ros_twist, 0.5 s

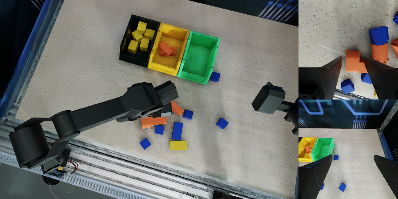R 352 -302 289, 75 3 -66, 2 -100 -2, 86. L 234 42 44, 0 0 -100, 38 -92 0, 44. Camera 150 0 750, 19 5 -98, 26 -97 0

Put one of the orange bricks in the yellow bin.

right_twist: {linear: {x: 0.000, y: 0.000, z: 0.000}, angular: {x: 0.00, y: 0.00, z: 0.00}}
right_gripper: {position: 0.086}
left_twist: {linear: {x: 0.000, y: -0.001, z: -0.044}, angular: {x: 0.01, y: 0.00, z: 0.00}}
left_gripper: {position: 0.022}
